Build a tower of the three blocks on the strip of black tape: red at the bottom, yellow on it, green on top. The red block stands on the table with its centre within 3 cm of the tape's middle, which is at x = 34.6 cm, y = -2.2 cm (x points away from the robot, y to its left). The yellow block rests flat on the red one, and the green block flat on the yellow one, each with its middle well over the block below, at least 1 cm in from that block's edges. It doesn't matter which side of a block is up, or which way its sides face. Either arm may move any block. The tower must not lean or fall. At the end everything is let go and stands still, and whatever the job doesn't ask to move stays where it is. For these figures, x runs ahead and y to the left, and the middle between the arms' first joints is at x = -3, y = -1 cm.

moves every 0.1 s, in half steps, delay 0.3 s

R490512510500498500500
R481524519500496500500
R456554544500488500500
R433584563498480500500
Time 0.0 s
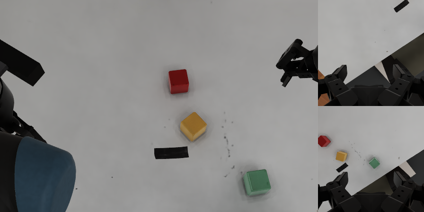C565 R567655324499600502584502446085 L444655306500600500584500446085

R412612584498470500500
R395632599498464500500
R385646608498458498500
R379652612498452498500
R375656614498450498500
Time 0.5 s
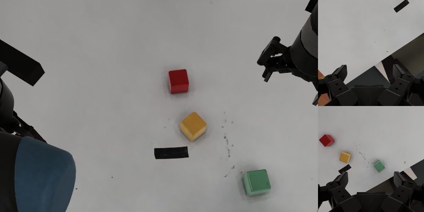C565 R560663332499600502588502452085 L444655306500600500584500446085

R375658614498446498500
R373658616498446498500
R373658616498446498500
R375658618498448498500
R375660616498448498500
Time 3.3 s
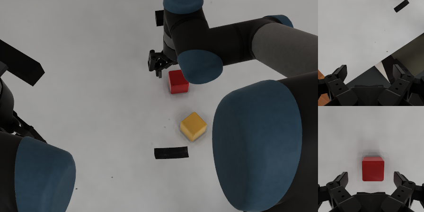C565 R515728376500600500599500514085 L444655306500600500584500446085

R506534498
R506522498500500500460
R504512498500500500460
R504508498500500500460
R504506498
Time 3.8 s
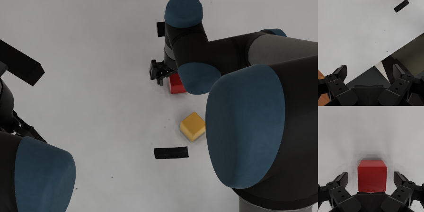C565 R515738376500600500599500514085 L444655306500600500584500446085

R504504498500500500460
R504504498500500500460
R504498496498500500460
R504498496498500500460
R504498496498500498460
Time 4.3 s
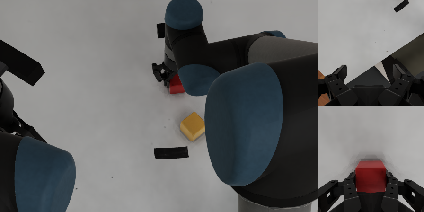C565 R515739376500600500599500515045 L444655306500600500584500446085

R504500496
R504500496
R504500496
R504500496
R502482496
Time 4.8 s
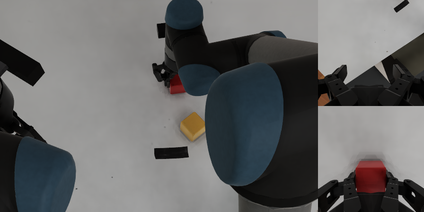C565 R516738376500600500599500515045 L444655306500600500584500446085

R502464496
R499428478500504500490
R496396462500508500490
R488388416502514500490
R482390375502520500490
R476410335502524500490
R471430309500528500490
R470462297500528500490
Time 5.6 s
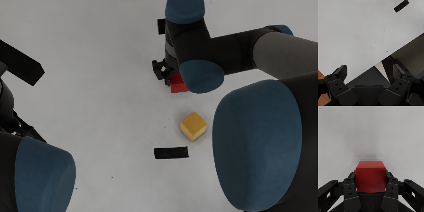C565 R515729371500600499599500512045 L444655306500600500584500446085

R470488291500528500490
R476534323500526500490
R479570355502522500490
R487582402502518500490
R491584440502514500490
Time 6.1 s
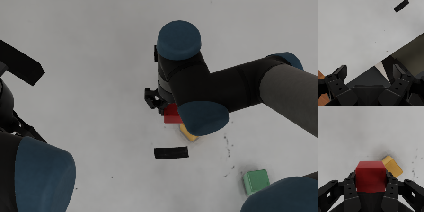C565 R511721344500600499600500498045 L444655306500600500584500446085

R496562466502508500490
R497540482
R500522492
R500510496
R500504498
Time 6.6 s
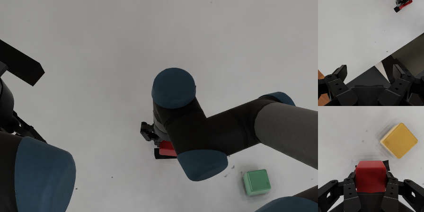C565 R509731329500600500599500489045 L444655306500600500584500446085

hold
hold
hold
hold
R500508500
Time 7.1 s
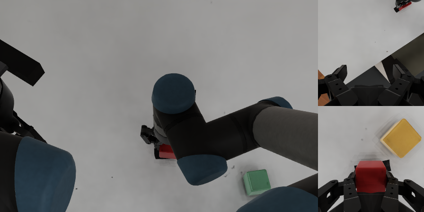C565 R509733328500600500599500488045 L444655306500600500584500446085

R500518500
R500526500
R500532500
R500528500
R500524500
R500516500
R500512500
R500506500500500500540
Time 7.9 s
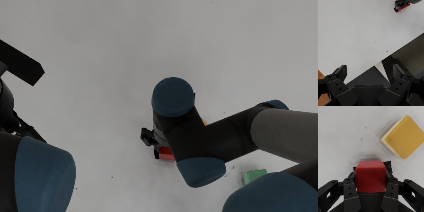C565 R509737328500600500599500488045 L444655306500600500584500446085

R500504500500500500540
R500502500498500500540
R500502500498500500540
R500502500498500500534
R500502500500500500518
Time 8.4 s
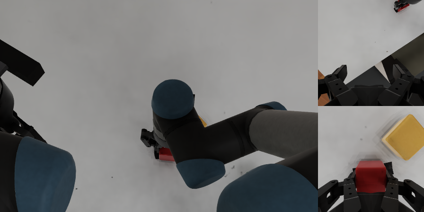C565 R509738328500600501599500488048 L444655306500600500584500446085

hold
hold
hold
hold
hold
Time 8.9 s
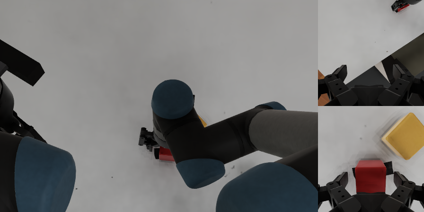C565 R509739328500600500599500488085 L444655306500600500584500446085

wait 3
R500484500
R500470500
R504438504500506500500
R506408510500512500500
R532398535500548500500
R555398559500584500500
R576424580500612502500
R589448596502630502500
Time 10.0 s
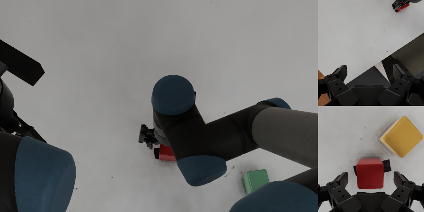C565 R510733328500600500599500486085 L444655306500600500584500446085

R576480582502612502500
R561504565502590500500
R538512542502560500500
R523512525500536500500
R511508516500520500500
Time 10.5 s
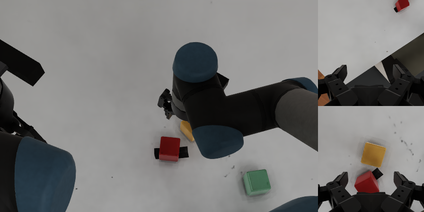C565 R520724339500600500579500438085 L444655306500600500584500446085

R506502510500510500500
R502500508
R500498506
R500498504
hold
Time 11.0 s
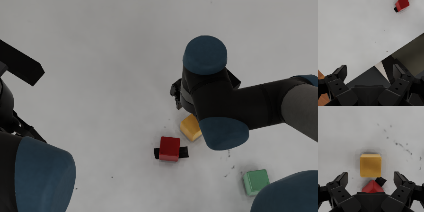C565 R524725343500600500565500424085 L444655306500600500584500446085

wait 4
R502520498
R502540500
R504564500
R504582498
R504578498
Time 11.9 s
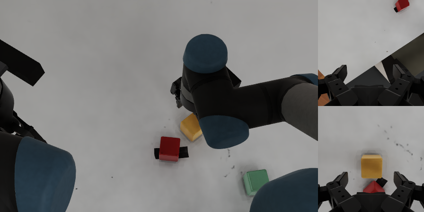C565 R524726343500600500564500423085 L444655306500600500584500446085

R504568496
R502550496
R502532496
R502520496500500500460
R502512496500500500460
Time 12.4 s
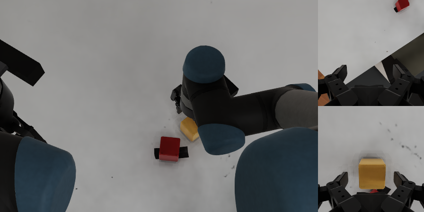C565 R525736344500600500564500423085 L444655306500600500584500446085

R502508496500500500460
R502504498
R500502498500500500460
R500500500500500500460
R500500500500500500460
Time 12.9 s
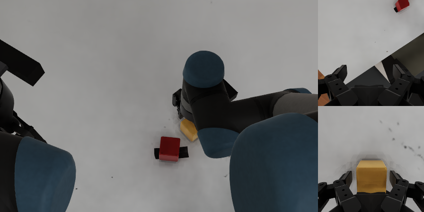C565 R525739344500600500564500423062 L444655306500600500584500446085

R500500500500500500460
R500500498500500500460
hold
hold
hold
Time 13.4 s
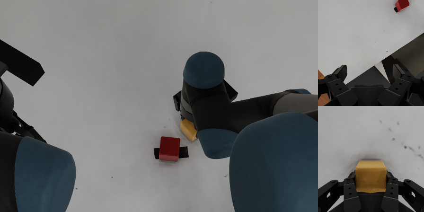C565 R525739344500600501564500423045 L444655306500600500584500446085

hold
R500484498
R500468498
R494430492
R487396489
R460378464
R435372441
R416400422
R406428410
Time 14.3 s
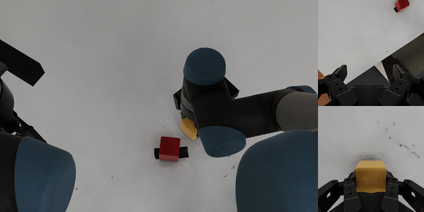C565 R524733342500600500564500423045 L444655306500600500584500446085

R422468426
R439498443
R462508464
R477508479
R487504489
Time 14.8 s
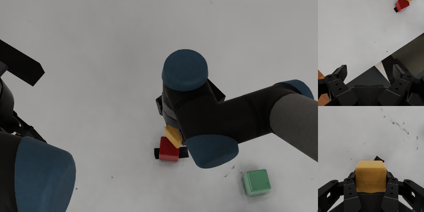C565 R514721332500600500564500423045 L444655306500600500584500446085

R494500494
R496498496
hold
hold
hold
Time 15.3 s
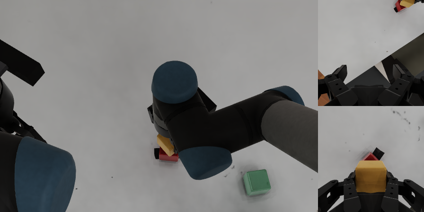C565 R510722328500600500564500423045 L444655306500600500584500446085

hold
R502498502
R502498504
R502498504
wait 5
R498508500
R496516502
R496522502
R496530500
R496528498
R498526496
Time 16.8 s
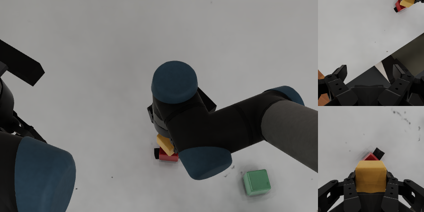C565 R510722328500600501564501423045 L444655306500600500584500446085

R498522494
R498518494
R500514494498500500540
R500512492498500500540
R500510492498500500540
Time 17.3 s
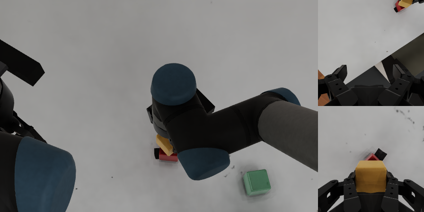C565 R509725329500600501564501423045 L444655306500600500584500446085

R500508492498500500540
R500508494498500500534
R500506496498500500518
R500502496
hold
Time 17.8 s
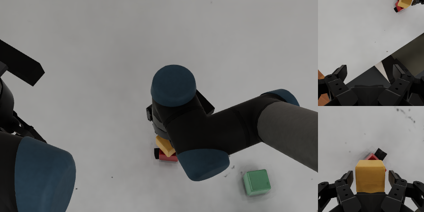C565 R509726329500600501564501423074 L444655306500600500584500446085

hold
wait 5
R500480502
R500462502
R510436498
R520416495500504500500
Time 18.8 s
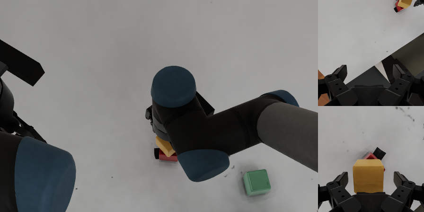C565 R509727328500600500564500423085 L444655306500600500584500446085

R563424477500516500500
R604438461500528500500
R646466445502542500500
R675492432500554500500
R691512425500562500500
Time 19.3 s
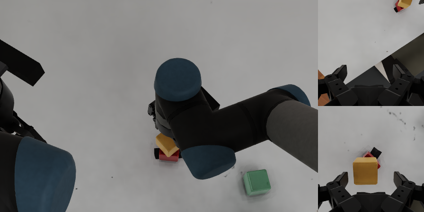C565 R512718327500600500562500422085 L444655306500600500584500446085

R698526418500568500500
R692538421500566500500
R683546423500562500500
R645552439500548500500
R608554453500536500500
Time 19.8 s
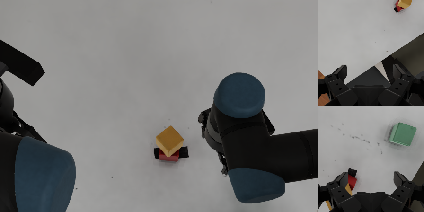C565 R538716317500600500539500408085 L444655306500600500584500446085

R569542471500522500500
R539528482500512500500
R522516491500506500500
R510508496
R506504498
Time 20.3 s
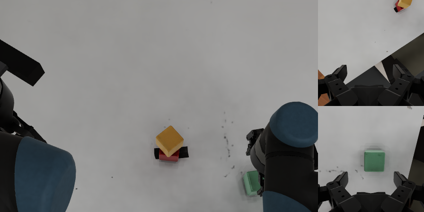C565 R559723308500600500516500401085 L444655306500600500584500446085

R504502500
hold
hold
hold
hold
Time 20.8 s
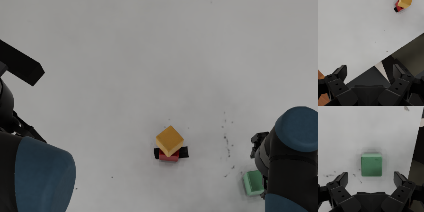C565 R560725307500600500514500401085 L444655306500600500584500446085

hold
R500522500
R504544498
R506568498
R506586498
R506580498
R504568496
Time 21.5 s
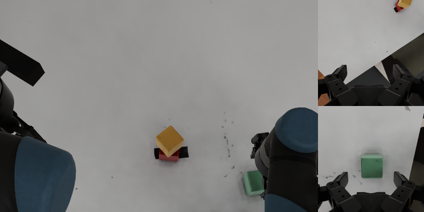C565 R561727308500600500514500401085 L444655306500600500584500446085

R502548496
R500530498
R500518498500500500460
R500510498500500500460
R500504500500500500460
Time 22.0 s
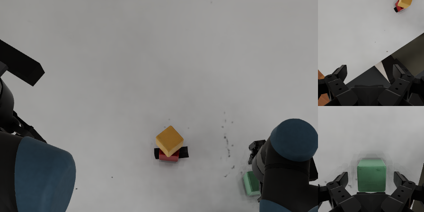C565 R562737307500600500514500401085 L444655306500600500584500446085

hold
R500502500500500500460
R500500500500500500460
R500498498500500500460
R500498498500500500460
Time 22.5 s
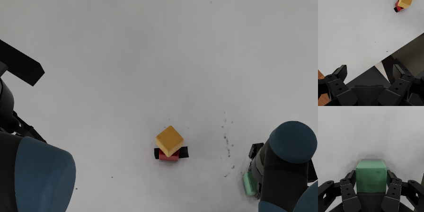C565 R562739307500600500514500401046 L444655306500600500584500446085

R500498498500500500460
hold
hold
hold
hold
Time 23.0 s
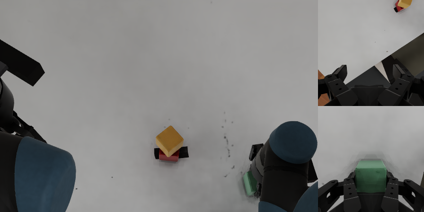C565 R562739307500600500514500401045 L444655306500600500584500446085

R500482502
R500464502
R482426509
R465392516
R424376534
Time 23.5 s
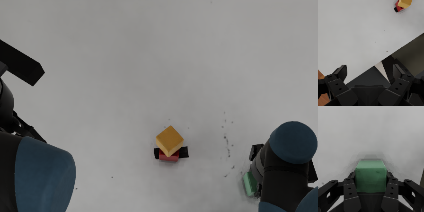C565 R562738307500600500514500401045 L444655306500600500584500446085

R386370547
R353382559
R327394568
R311408573
R303418575
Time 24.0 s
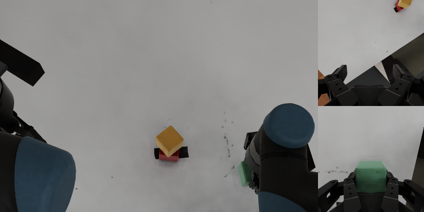C565 R554724310500600500514500401045 L444655306500600500584500446085

R305436575
R309450573
R345480557
R380504544
R421514528
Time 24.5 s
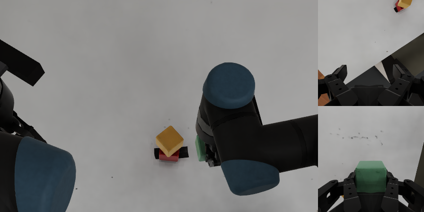C565 R528710321500600500514500401045 L444655306500600500584500446085

R453516518
R473510511
R484506507
R490504504
R494502502
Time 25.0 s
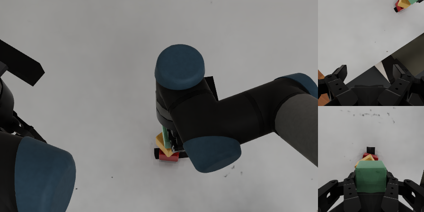C565 R511709327500600500514500401045 L444655306500600500584500446085

R496502502
hold
hold
hold
hold
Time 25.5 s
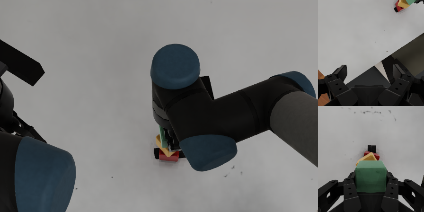C565 R510710328500600500514500401045 L444655306500600500584500446085

hold
R500508502
R500516504
R500524506
R500528506
R502528504
R502524502
R504518500
R504514498
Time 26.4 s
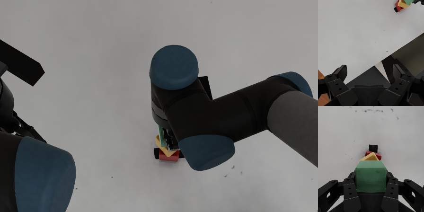C565 R509712329500600500514500401045 L444655306500600500584500446085

R504508498500500498540
R504506498500500498540
R504504498498500498540
R502504498498500500540
R502504498498500500533
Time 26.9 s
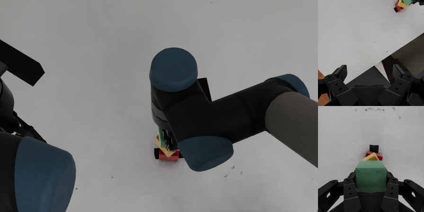C565 R509714329500600501514501401045 L444655306500600500584500446085

R502502498500500500518
hold
hold
hold
hold
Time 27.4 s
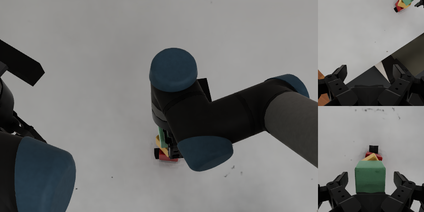C565 R509715329500600500515500401085 L444655306500600500584500446085

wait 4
R500480500
R500462500
R498426500
R498392502
R498388502
R498392502
R498422500
R498448500
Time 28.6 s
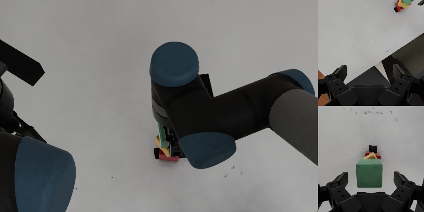C565 R510708329500600500515500401085 L444655306500600500584500446085

R498470500
R498484500
R498490502
R498494502
R498496502
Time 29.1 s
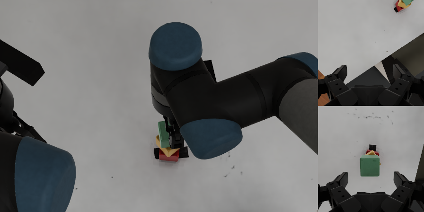C565 R510697329500600500514500401085 L444655306500600500584500446085

hold
hold
hold
hold
hold
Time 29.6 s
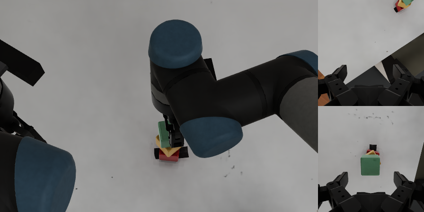C565 R510696329500600500514500401085 L444655306500600500584500446085

hold
hold
hold
hold
hold
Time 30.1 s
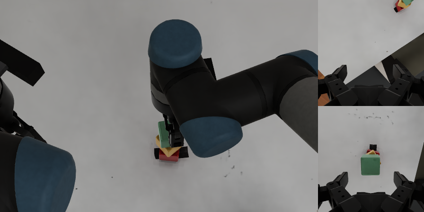C565 R510696329500600500514500401085 L444655306500600500584500446085

hold
hold
hold
hold
hold
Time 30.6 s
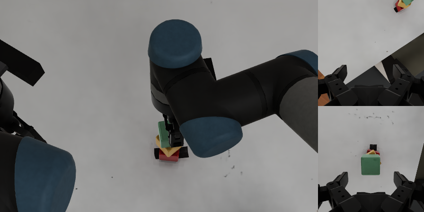C565 R509696329500600501514501401085 L444655306500600500584500446085

done
